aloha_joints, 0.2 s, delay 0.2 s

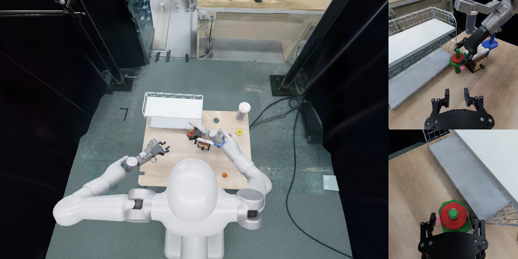R joints 32 22 -51 -82 22 41 23, 487 30 133, 37 60 -71, 85 -52 0, 70. L joints 8 81 37 -116 -54 -7 -7, 364 195 216, 62 -63 -47, -71 -70 0, 31. Camera -17 -4 1415, 38 2 -92, 3 -100 -1
[0.142, 1.418, 0.645, -2.017, -0.948, -0.128, -0.116, 0.44, 0.556, 0.390, -0.888, -1.433, 0.391, 0.710, 0.400, 1.00]

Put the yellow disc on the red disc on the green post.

[0.142, 1.418, 0.645, -2.017, -0.948, -0.128, -0.116, 0.45, 0.537, 0.513, -0.796, -1.623, 0.452, 0.837, 0.407, 1.00]
